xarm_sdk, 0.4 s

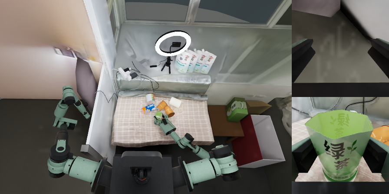R 466 -119 86, 83 48 -29, 50 -87 0, 57. L 404 449 235, -1 0 -100, -72 -70 1, 75. Camera -117 -8 1368, 51 0 -86, 1 -100 1
right.set_servo_cartesian([466.3, -119.2, 85.8, -179.5, -72.9, 29.5])
right.set_gripper_position(648)
left.set_servo_cartesian([404.1, 448.8, 235.3, 179.5, 0.4, -45.9])
left.set_gripper_position(850)

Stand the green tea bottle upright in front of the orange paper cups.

right.set_servo_cartesian([466.6, -119.8, 84.4, -179.5, -72.9, 29.5])
right.set_gripper_position(850)
left.set_servo_cartesian([404.2, 448.7, 235.5, 179.5, 0.4, -45.8])
